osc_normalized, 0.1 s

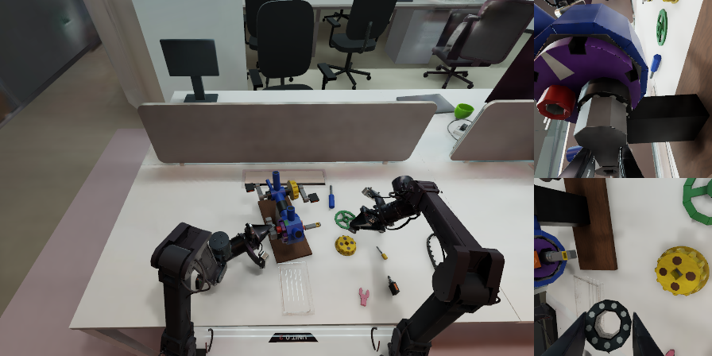R 331 -225 164, 12 64 -76, 7 -77 -64, 35. L 349 54 125, 52 -85 -1, 3 3 -100, 17. Camera -120 72 890, 67 0 -74, -1 -100 0

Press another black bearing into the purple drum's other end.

[0.027, -0.006, -0.001, 0.013, 0.085, -0.074, 1.00, 0.000, 0.002, 0.000, 0.000, 0.000, 0.000, 1.00]
